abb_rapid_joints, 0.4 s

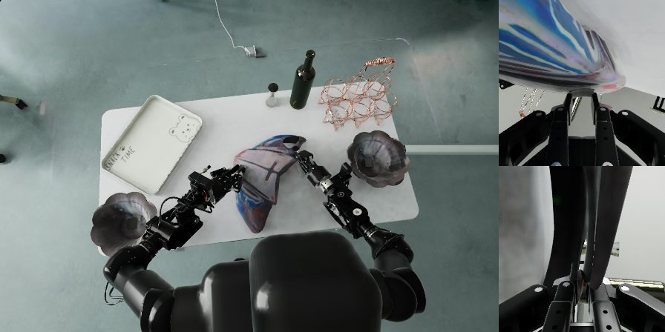R joints 18 -11 44 55 -52 5 23, 480 -148 66, 86 47 -20, 19 6 98, 10. L joints -24 24 -30 -81 110 2 -5, 413 70 88, 64 -68 -37, 57 74 -37, 27. Camera 74 49 1166, 31 -1 -95, -8 -100 -1
T_ROB_R: MoveAbsJ [18.5,-10.9,44.1,55.3,-52.3,5.3,22.6], vmax, fine, tool0;
T_ROB_R: g_MoveTo 10.0;
T_ROB_L: MoveAbsJ [-24.2,24.3,-29.8,-80.7,110.5,2.2,-4.6], vmax, fine, tool0;
T_ROB_L: g_MoveTo 26.6;

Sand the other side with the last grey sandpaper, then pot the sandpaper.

T_ROB_R: MoveAbsJ [18.2,-11.0,43.7,54.9,-52.3,5.6,21.9], vmax, fine, tool0;
T_ROB_R: g_MoveTo 0.0;
T_ROB_L: MoveAbsJ [-24.0,24.3,-30.0,-79.6,108.6,2.6,-6.7], vmax, fine, tool0;
T_ROB_L: g_MoveTo 0.0;
